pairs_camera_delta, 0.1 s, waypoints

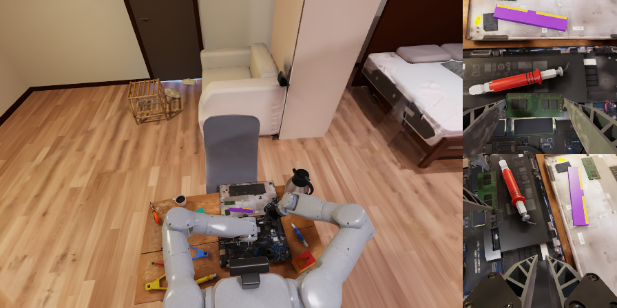R 189 373 1225, -46 53 71, 14 -75 65, 9. L 79 429 1179, 1 38 93, 100 -7 2, 70. Camera 1251, -3 -66 -75

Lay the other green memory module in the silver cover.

R: position x=+14 y=-34 z=+18 rotation rx=+0.1 ry=-0.5 rz=+0.2 grip=-1 | L: position x=+2 y=-41 z=+28 rotation rx=-1.5 ry=-1.0 rz=-1.9 grip=-40
